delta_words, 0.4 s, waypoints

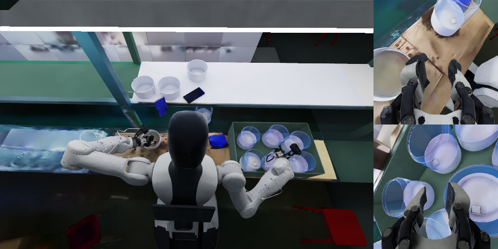R 642 1094 399, 38 57 73, 57 47 -67, 33. L -262 1099 477, 76 56 34, 57 -29 -77, 33. Camera 1356, -1 87 49, 100 1 0

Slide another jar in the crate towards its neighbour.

R left 2 down 2 near 11 cw 1 open 1 L right 0 open 1
